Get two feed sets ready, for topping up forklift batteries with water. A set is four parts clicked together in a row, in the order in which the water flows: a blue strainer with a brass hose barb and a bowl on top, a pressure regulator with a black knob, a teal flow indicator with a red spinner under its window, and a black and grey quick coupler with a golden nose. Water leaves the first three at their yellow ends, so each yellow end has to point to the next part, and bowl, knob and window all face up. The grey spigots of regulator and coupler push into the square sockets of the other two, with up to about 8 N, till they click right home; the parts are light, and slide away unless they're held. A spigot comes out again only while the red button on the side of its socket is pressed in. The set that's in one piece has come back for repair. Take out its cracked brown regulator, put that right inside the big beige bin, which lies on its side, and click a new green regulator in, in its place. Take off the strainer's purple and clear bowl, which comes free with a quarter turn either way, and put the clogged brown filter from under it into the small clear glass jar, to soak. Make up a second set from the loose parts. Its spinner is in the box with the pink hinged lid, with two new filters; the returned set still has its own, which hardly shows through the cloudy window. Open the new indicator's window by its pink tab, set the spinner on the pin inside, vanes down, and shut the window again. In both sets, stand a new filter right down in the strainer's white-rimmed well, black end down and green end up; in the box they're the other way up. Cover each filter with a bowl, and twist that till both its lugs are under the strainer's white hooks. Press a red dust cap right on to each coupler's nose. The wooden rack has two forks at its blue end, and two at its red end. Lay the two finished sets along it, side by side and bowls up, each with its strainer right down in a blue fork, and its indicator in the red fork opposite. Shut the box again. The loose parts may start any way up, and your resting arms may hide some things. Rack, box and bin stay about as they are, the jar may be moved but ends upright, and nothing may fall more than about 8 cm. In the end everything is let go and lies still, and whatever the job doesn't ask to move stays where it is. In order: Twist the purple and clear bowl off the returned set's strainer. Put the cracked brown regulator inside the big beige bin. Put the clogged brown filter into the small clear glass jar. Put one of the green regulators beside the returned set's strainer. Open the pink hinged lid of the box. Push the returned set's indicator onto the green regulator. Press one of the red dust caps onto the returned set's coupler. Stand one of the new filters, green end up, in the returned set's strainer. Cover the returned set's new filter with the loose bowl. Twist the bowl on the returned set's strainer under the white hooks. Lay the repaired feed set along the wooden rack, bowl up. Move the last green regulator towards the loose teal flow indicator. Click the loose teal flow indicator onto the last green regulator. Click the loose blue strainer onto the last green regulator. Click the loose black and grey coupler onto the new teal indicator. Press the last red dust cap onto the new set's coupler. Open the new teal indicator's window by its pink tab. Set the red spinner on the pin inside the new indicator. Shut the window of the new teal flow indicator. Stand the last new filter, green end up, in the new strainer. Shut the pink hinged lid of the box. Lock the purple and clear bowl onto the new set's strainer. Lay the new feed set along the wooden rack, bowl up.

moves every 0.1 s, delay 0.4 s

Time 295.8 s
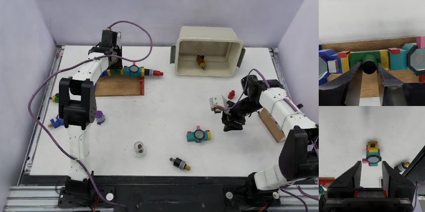C558 R570714358443582498504500400042 L457717438500576565600500501020

L500518501
L500518500
L500518500
L500518500
L500517499
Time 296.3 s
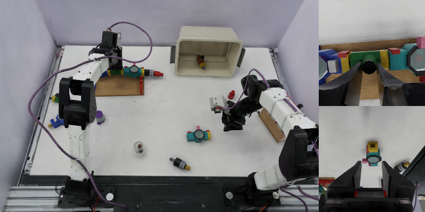C558 R570714358443582498504500400042 L457718439500575566600500501020

L499516498497500500490
L499516497496500500490
L499515497496500500490
L499511497497500500490
L499507496
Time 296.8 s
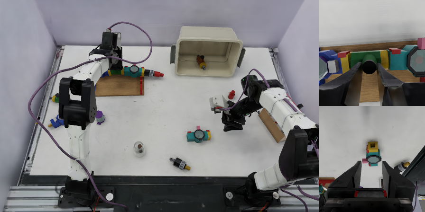C558 R570714358443582498504500400042 L458718439500574567600499501020

L499506496
L499506496
L500505496
L500505496
L500505496
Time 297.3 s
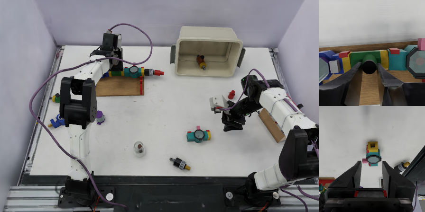C558 R570714358443582498504500400042 L458721440500574567600499501020

L499505496
L499505497
L499505497
L499504497
L499504497
L499504497
L499504497
L499504497498500501527
L499504497498500501527
L499503497498500501524
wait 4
L498484495
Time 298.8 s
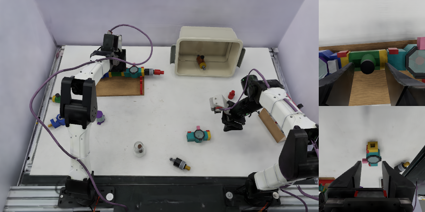C558 R570714358443582498504500400042 L458722439500575566600499501046

L497468492499498500500
L490465479499493500500
L485459473503489500500
L482453470507486499500
L477450471510484499500
L473451476512483499500
L468459478511482499500
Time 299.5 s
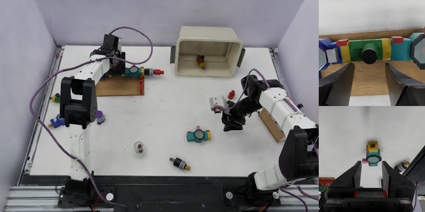C558 R570714358443582498504500400042 L457724433498581559600501503046

L462466480511481499500
L459469483511481499500
L459469484511481499500
L458469488512482500500
L458469489513482500500
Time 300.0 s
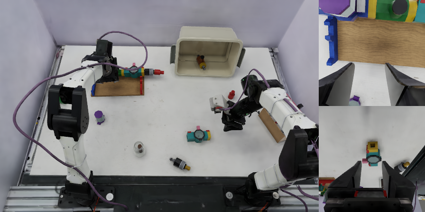C558 R570714358443582498504500400042 L449718418487582556598503518046

L457472489512482501500
L455474491512482501500
L454474494513483501500
L453476494512483502500
L452478497512483502500
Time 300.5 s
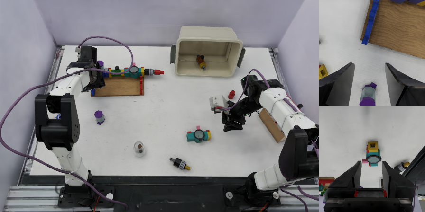C558 R570714358443582498504500400042 L433716406476583551592504538046

L451478501513483503500
L451480503513483503500
L451483509512484503500
L454486515512485504500
L459488519511486504500
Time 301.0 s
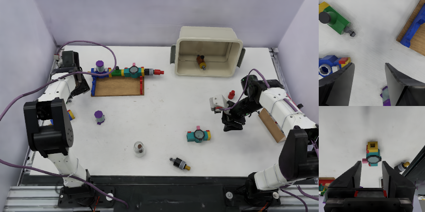C558 R570714358443582498504500400042 L414717398464582544582504557046

L464489523511488504500
L473484524511491504500
L478484524512493504500
L481485524512494505500
L482488524512494504500
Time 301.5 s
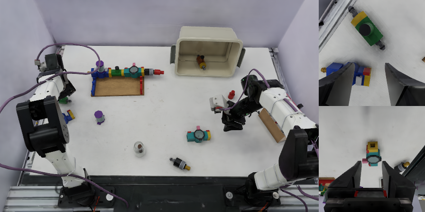C558 R570714358443582498504500400042 L400720396457582538571505570046

L483489523511494504500
L483487522511494504500
L483485522511495505500
L483484523512495505500
L482485523512495505500
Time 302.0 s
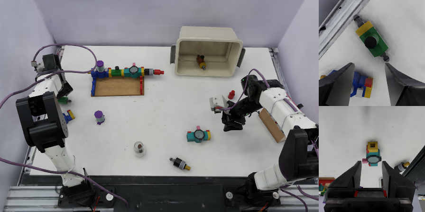C558 R570714358443582498504500400042 L397722398455581537568505573046

L484483522512495504500
L485481520511496504500
L487479519511497504500
L487478519511497504500
L487478519511497504500
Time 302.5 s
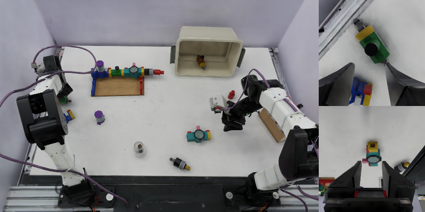C558 R570714358443582498504500400042 L395725399454581536566505575046

L488478519511497504500
L489480517510497504500
L492485512507498503500
L496491506504499502500
L499494502
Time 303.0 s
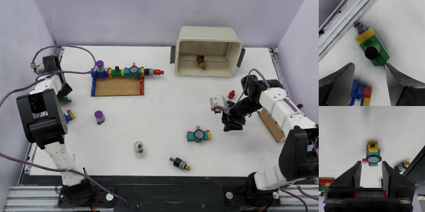C558 R570714358443582498504500400042 L393724400452579538565503576046

L500496500
L501497499
L501497499
L501497499
L501497499
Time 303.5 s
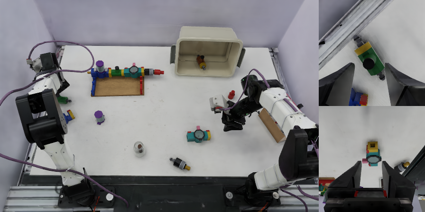C558 R570714358443582498504500400042 L391721404449576541564500577046

L501497499
L501498499
L501498499
L501498499
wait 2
L501502499
L501502499
L501502499
L501502499
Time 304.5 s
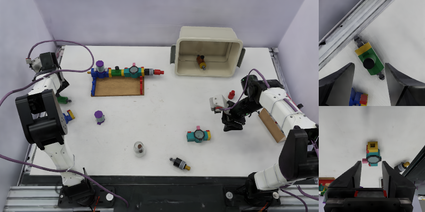C558 R570714358443582498504500400042 L391720404449575542563500577046

L501508499
L500513499
L500516499
L500517499
L500520498
L500522498
L500524498
L500526497498500499505
L500527497
L500526497
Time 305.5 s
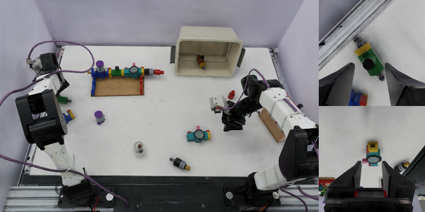C558 R570714358443582498504500400042 L391721404449575543563499577046

L501525497497500499500
L501524497497500499500
L501524496496500499500
L501524496496500499500
L501524496496500499500
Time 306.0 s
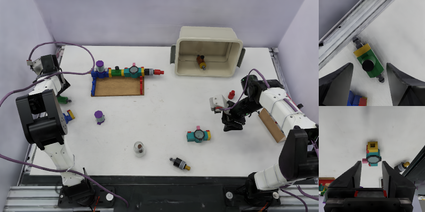C558 R570714358443582498504500400042 L391722404448574544563499577050

L501522495496500499500
L501514497
L499503500
L499496502
L499496502
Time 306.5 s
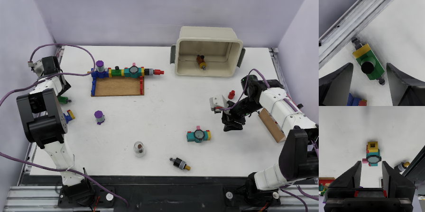C558 R570714358443582498504500400042 L391726404449575542563500577050

L499497501
L499497500
L500497500
L500497500
L500497500
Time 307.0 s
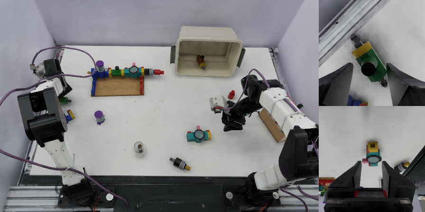C558 R570714358443582498504500400042 L391729403449576541563501577050

L500497500
L500498500
L500498500
L500497500
L500498500
L500498500
L500498500
L500498500
L500498500
L500498500500500500460
L500498500500500500460
L500498500500500500462
L501501499499500499479
L500500500500500500479
L500499500500500500479
L500485500
L501471500
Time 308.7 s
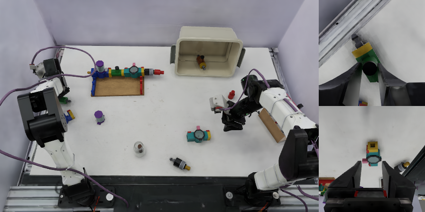C558 R570714358443582498504500400042 L391728403449575541563500577023

L506461499498506499490
L510454500497512500490
L518456498495520499490
L525464495493525498490
L532473491490528497490
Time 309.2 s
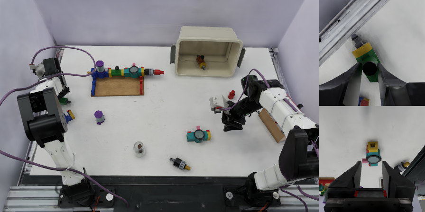C558 R570714358443582498504500400042 L392727402450577539563502577023

L535478490490530497490
L540479491490531497490
L543479492492532497490
L544480493493532497490
L544481492493532497490
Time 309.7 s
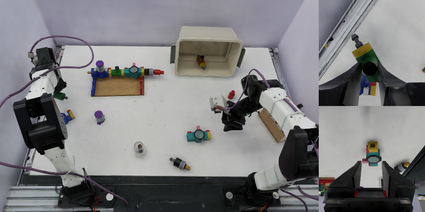C558 R570714358443582498504500400042 L396713400457580543577507564023

L544483492493532497490
L544484491494532497490
L545486490494532497490
L545486489495532497490
L545487489495532496490
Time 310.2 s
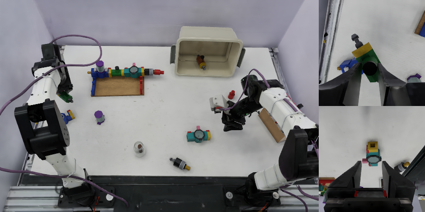C558 R570714358443582498504500400042 L409707396473586544593512534023

L546488489496532496490
L546489489496532495490
L547490489496532495490
L547492488496532495490
L547492487497532495490
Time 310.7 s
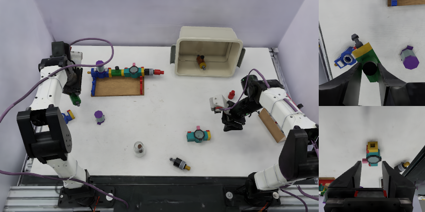C558 R570714358443582498504500400042 L423704391489590543599512500023

L548493486497532494490
L548493486497532493490
L548495485497532493490
L548497484497532493490
L549496484498532492490
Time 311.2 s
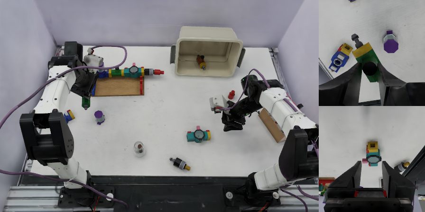C558 R570714358443582498504500400042 L438702386505592538593509465023

L549496483498532492490
L549498482497532491490
L549500481497532491490
L550501481497532490490
L550502481497532490490
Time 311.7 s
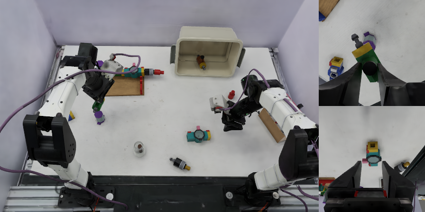C558 R570714358443582498504500400042 L454701380521593529573505432023

L550504480497532490490
L550506479496531490490
L550509478496531489490
L550512477495531489490
L550515477494531488490
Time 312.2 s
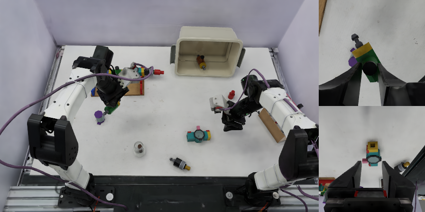C558 R570714358443582498504500400042 L469701375534592519545502411023

L549519476493531488490
L549523475492531488490
L548524475493531488490
L548527475493530487490
L548528475493530486490
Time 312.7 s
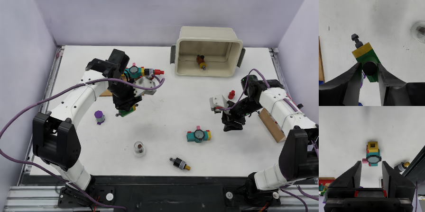C558 R570714358443582498504500400042 L483701370544589508516502401023

L546532477494530485490
L545534477494530485490
L539537478494527485490
L533536480494523486490
L525529483493517488490
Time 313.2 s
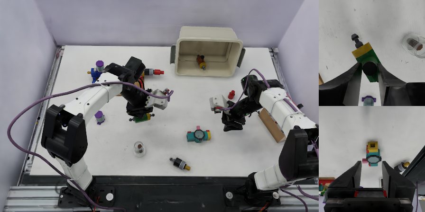C558 R570714358443582498504500400042 L496707364551586491482500402023

L519526486494511490490
L516523487494507492490
L514524485493505493490
L513522485492504494490
L512518486492504495490
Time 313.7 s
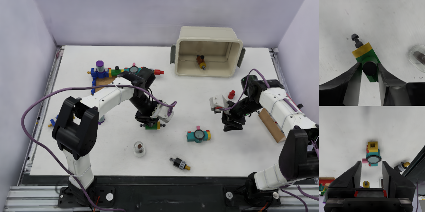C558 R570714358443582498504500400042 L504718360553581477457502410023

L511517485492503495490
L511517485491503495490
L510519484491503495490
L510519484491503495490
L510518483491503495490
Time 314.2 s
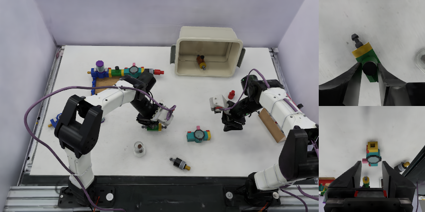C558 R570714358443582498504500400042 L505723361554581477455505411023

L510514483491503495490
L510511484491503495490
L510510483491503496490
L509510482491503496490
L509510482490503496490
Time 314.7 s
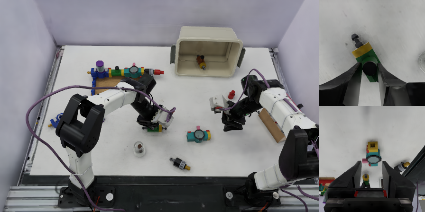C558 R570714358443582498504500400042 L506726361555581477455505411023

L508509484491503496490
L506504488493502496490
L504499492496501497490
L502499495
L501499497
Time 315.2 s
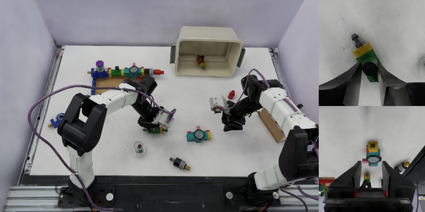C558 R570714358443582498504500400042 L507729359555579473453502412023

hold
hold
hold
hold
R500500500500500500521 L499500501500500501540
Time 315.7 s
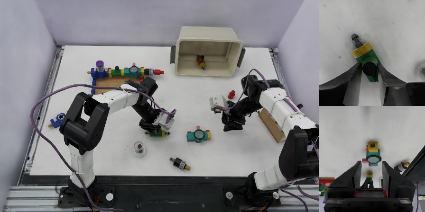C558 R570714358443582498504500400042 L508728357558576469452501412023

R500500500500500500521 L499500501500500500540
R500500500500500500516 L499500501500500500538
L499500501501500500505
hold
hold
hold
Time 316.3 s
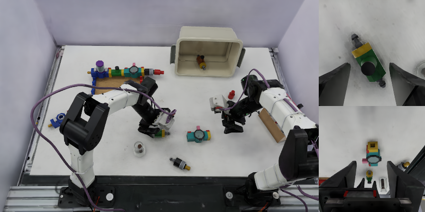C558 R570714358443582498504500400062 L508728357558576469452501412060

hold
R487507500501498498500 L497488501500499501500
R473514500501497496500 L495477502
R462520499501496494500 L494465503500497500500
R470518500501498494500 L496464506502498499500
R482523504501502495500 L486461509504494499500
R491530506500503495500 L473462512504489499500
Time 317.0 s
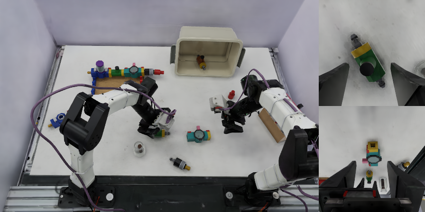C558 R569715357443582498505500400063 L508728356557576469452500412063

R493538505500503495500 L463462515503485499500
R493531504500501496500 L469470513503487500500
R496519505501501497500 L466478509501487501500
R498508507502502498500 L463485506499487502500
R499505505 L455486508499485502500
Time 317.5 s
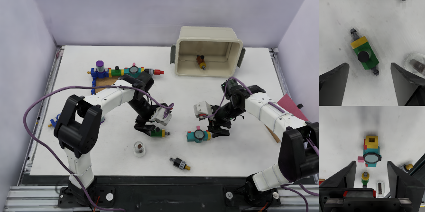C558 R559723356448585495510500401063 L502718358560576473458501409063

R500505503 L461486508500487502500
R500505501 L462487507500488502500
R500505500 L461489506501489502500
R500505499 L455490508501487502500
R500504499 L461491507501489502500
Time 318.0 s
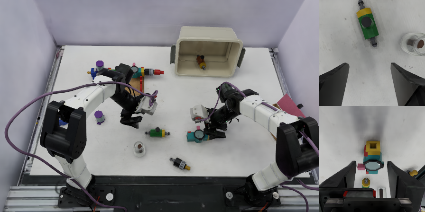C558 R557727357448586497509502400063 L490712362563576483473501404063

R501503499 L461492506501489502500
L461494506501490502500
L454494508501487502500
L461493507501489502500
L461494506501490502500
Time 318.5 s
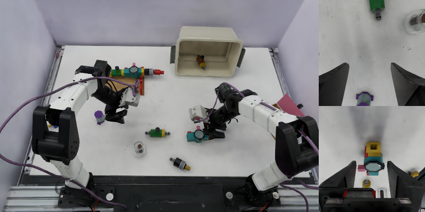C558 R557728357450586497509502400063 L476710366565576493489500401063

L461494507502490503500
L455494510502488503500
L461494510502489503500
L461495512502490503500
L459498513501490503500
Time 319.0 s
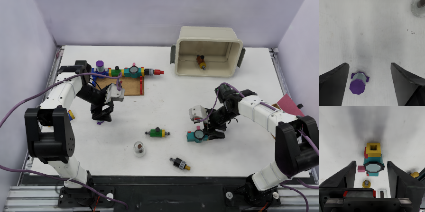C558 R557728357450587497509501400063 L462710369565576501504498400063

L452500514500488503500
L459502512500489503500
L460503511500489504500
L460504512500489504500
L452505515500487504500
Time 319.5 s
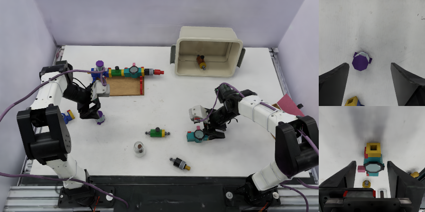C558 R557728357450587497509501400063 L448709372564576512518499402063

L456505514500489504500
L456509514501489505500
L459511514501489505500
L457512515501488505500
L456512515501488505500
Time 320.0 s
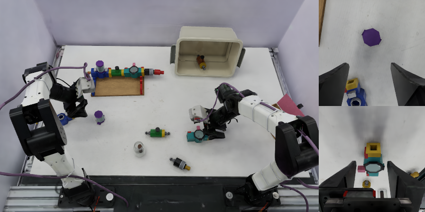C558 R557728357450587497509501400063 L432711376562576521535497406063

L467507513501491505500
L475508511501493505500
L480510509501494505500
L480512508500494505500
L481514505499494504500
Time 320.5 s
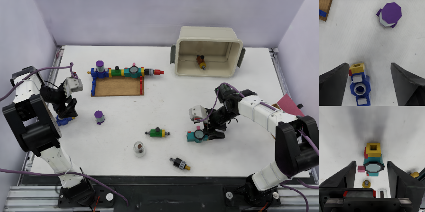C558 R557728357450587497509501400063 L422716378559576527545497411063

L483516502498495503500
L485516501498495503500
L485515500497495503500
L486515500497495503500
L486513500497495503500
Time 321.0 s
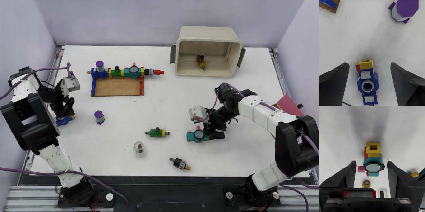C558 R557728357450587497509501400063 L419718381557576532548500412063

L487511499497496503500
L488509499498496503500
L489507498498496503500
L490507498497497503500
L490506498497497503500
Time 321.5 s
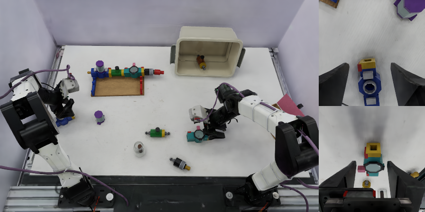C558 R557728357450587497509501400063 L417721382556576533550500413063

L490505498497497503500
L491504499498497502500
L493503500499498502500
L496501501
hold
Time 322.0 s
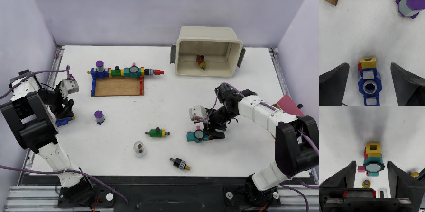C558 R557728357450587497509501400063 L416723381555577533551500414063

hold
hold
hold
hold
hold
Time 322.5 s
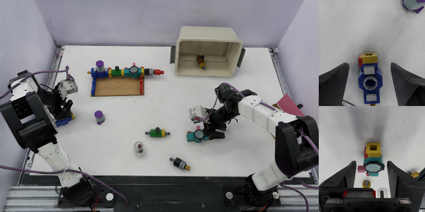C558 R557728357450587497509501400063 L414724381553578532553499415063

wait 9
R500506500 L501506502500499500500
R499511500 L500512502
R499514500 L500517503500497500500
R498512504 L500517500500497499500
R498509506 L502517497499498499500
R497507508503500501500 L502515496
R497508507503500501500 L504515497
R498509506 L504516495
R498509506 L504516495498499498500
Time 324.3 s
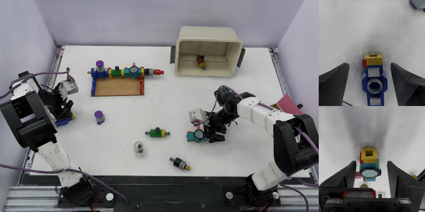C558 R558732355451587495509499400063 L413727383552578535554501416063

R498508506 L504515495498499498500
R497505507 L504512495
R498503506 L504509495
R498501506 L504507494498499498500
R498501505 L505506494498499498500
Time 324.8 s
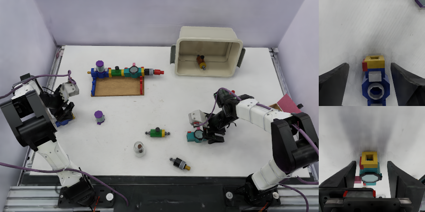C558 R558735355451587495509499400063 L413730383551578535554502416063

R498500505 L505506494498499498500
R498500505 L505506493498499498500
R499501504 L504504494498499498500
R499501503 L503502497
R499500502
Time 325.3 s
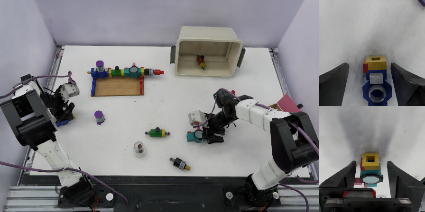C558 R558735356450587496509500400063 L412732383551578535554502416063

hold
hold
hold
hold
hold
